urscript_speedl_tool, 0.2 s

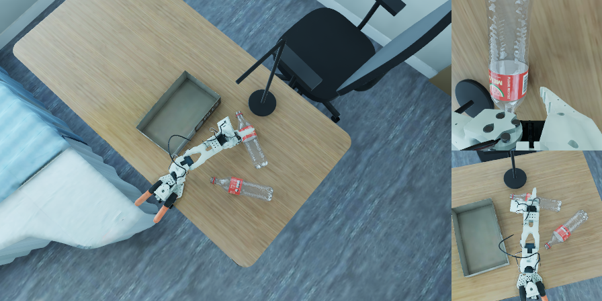R 54 1105 275, 34 92 19, -82 39 -42, 92. Camera 1191, 1 98 21, 100 -1 0

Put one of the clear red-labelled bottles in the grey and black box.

speedl(in_tool([0.002, -0.024, 0.016, -0.06, 0.01, 0.06]), a=5)
rq_move(48)
